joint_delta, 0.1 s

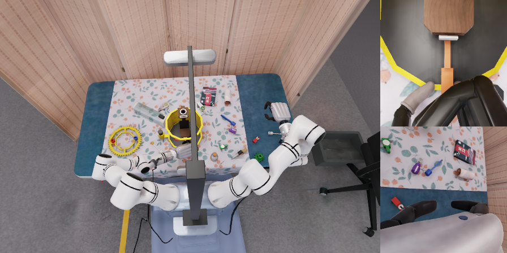R joints 44 -51 -33 -102 -59 96 15, 411 -412 261, 46 47 -75, 86 -4 50, 22, tips -7 99 117, -22 118 147, -26 82 95, -39 82 75, -57 86 66. L joints -37 -99 -16 -85 116 29 71, 325 29 28, 35 -1 -94, 4 -100 2, 26, tips 15 94 115, 38 124 140, 39 81 90, 54 82 79, 65 87 60. Camera -183 14 1245, 48 -2 -88, -6 -100 -2

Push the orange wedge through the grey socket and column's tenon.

R500500500500500500500505t500500500i500500500 L509499508491505508501507t500500499i500499500r500500500
